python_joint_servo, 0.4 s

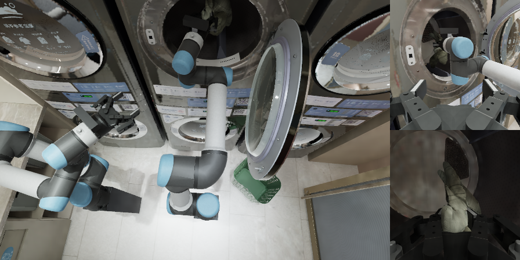R joints -180 -78 73 -172 -105 1, 719 -254 1525, 96 -26 -5, -27 -96 0, 24. L joints -281 -125 109 -154 -29 -9, 289 -8 1517, 77 -64 -9, -64 -77 0, 85. Camera -64 -263 2198, 37 3 -93, 8 -100 0
right.servo_j([-3.141, -1.368, 1.276, -3.001, -1.841, 0.014])
right.gripper.move(0.024)
left.servo_j([-4.900, -2.176, 1.909, -2.687, -0.512, -0.163])
left.gripper.move(0.085)

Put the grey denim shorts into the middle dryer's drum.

right.servo_j([-3.142, -1.330, 1.250, -3.025, -1.843, 0.010])
right.gripper.move(0.000)
